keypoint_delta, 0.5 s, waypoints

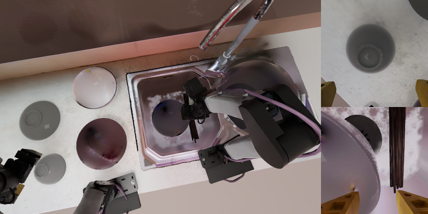R 136 746 137, -12 99 -4, 99 13 10, 39. L -424 563 -82, -15 99 6, 39 0 92, 86. Camera 699, 0 97 23, 100 0 0

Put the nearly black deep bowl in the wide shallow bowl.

R498521501492500502501502506 L500500500498499496501500504
